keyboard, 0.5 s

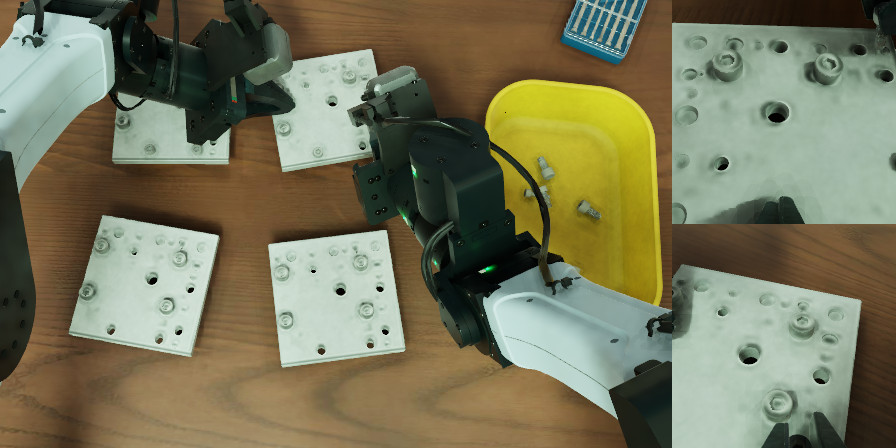R 54 643 302, -35 53 77, 91 -1 41, 7. L -43 664 336, 79 61 6, 12 -6 -99, 0. Camera 712, 2 95 30, 100 -2 0

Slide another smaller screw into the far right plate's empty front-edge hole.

R> f1 x7
